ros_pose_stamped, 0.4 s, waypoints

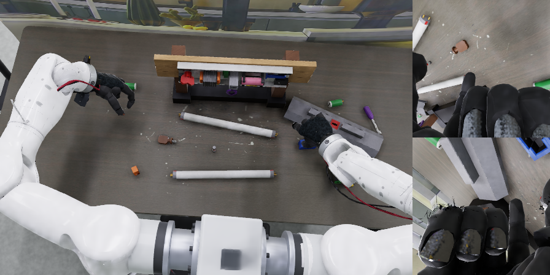R 411 -253 92, 1 20 -98, -95 -31 -7, 29, tips 1 -136 203, 4 -170 195, 2 -128 109, 15 -127 98, 24 -125 89. L 415 331 186, -67 -46 -59, 72 -17 -68, 49, tips -27 128 196, -17 186 192, -18 123 105, -6 123 92, 0 126 80. Camera -41 48 1253, 34 1 -94, 7 -100 1
right_pose: {position: {x: 0.4112, y: -0.2531, z: 0.0921}, orientation: {x: -0.809, y: 0.580, z: 0.056, w: 0.082}}
right_gripper: {position: 0.0293}
right_thumb: {thumb_x: 0.0008, thumb_y: -0.1360, thumb_z: 0.2034}
right_index: {index_x: 0.0038, index_y: -0.1699, index_z: 0.1952}
right_middle: {middle_x: 0.0023, middle_y: -0.1283, middle_z: 0.1094}
right_ring: {ring_x: 0.0151, ring_y: -0.1272, ring_z: 0.0979}
right_little: {little_x: 0.0243, little_y: -0.1251, little_z: 0.0894}
left_pose: {position: {x: 0.4151, y: 0.3308, z: 0.1862}, orientation: {x: -0.623, y: -0.637, z: 0.446, w: 0.086}}
left_gripper: {position: 0.0490}
left_thumb: {thumb_x: -0.0270, thumb_y: 0.1284, thumb_z: 0.1963}
left_index: {index_x: -0.0165, index_y: 0.1857, index_z: 0.1923}
left_middle: {middle_x: -0.0182, middle_y: 0.1227, middle_z: 0.1048}
left_ring: {ring_x: -0.0061, ring_y: 0.1230, ring_z: 0.0925}
left_little: {little_x: -0.0003, little_y: 0.1260, little_z: 0.0801}

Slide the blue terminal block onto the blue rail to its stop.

right_pose: {position: {x: 0.4076, y: -0.2649, z: 0.0687}, orientation: {x: -0.750, y: 0.649, z: 0.095, w: 0.086}}
right_gripper: {position: 0.0317}
right_thumb: {thumb_x: 0.0013, thumb_y: -0.1362, thumb_z: 0.2033}
right_index: {index_x: 0.0040, index_y: -0.1695, index_z: 0.1950}
left_pose: {position: {x: 0.4152, y: 0.3308, z: 0.1861}, orientation: {x: -0.623, y: -0.637, z: 0.445, w: 0.086}}
left_gripper: {position: 0.0502}
left_thumb: {thumb_x: -0.0270, thumb_y: 0.1283, thumb_z: 0.1963}
left_index: {index_x: -0.0163, index_y: 0.1854, index_z: 0.1922}
left_ring: {ring_x: -0.0060, ring_y: 0.1230, ring_z: 0.0926}
